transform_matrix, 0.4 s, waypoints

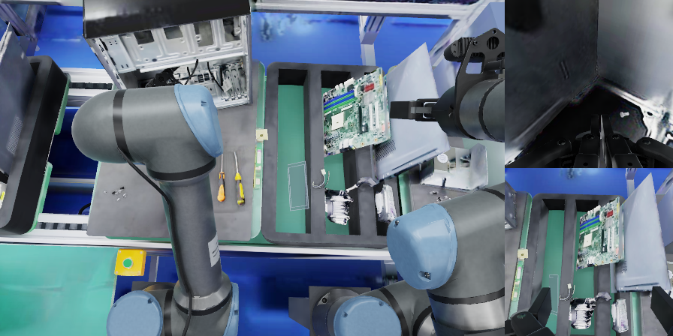R 370 -289 443, 48 2 -87, 3 -100 -1, 88. L 641 317 23, 53 61 -58, 75 -66 0, 4. Camera 63 3 994, 33 0 -94, 2 -100 1
right matrix: 0.874 0.026 0.485 0.370 0.018 -1.000 0.019 -0.289 0.485 -0.008 -0.874 0.443; gripper: 0.088
left matrix: 0.388 0.751 0.534 0.641 0.436 -0.660 0.611 0.317 0.812 -0.004 -0.584 0.023; gripper: 0.004

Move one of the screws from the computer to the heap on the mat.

left matrix: 0.386 0.751 0.535 0.641 0.436 -0.660 0.612 0.317 0.813 -0.002 -0.582 0.036; gripper: 0.000
